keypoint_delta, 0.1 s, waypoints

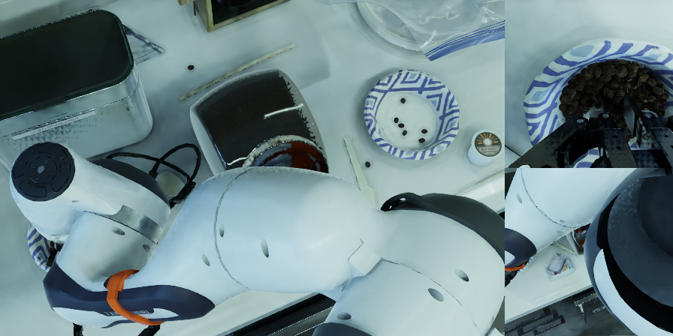R -255 1094 271, -8 100 3, -38 0 -92, 18. Camera 1118, 0 94 33, 100 0 0

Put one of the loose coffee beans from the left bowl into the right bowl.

R500498500499500497503500505
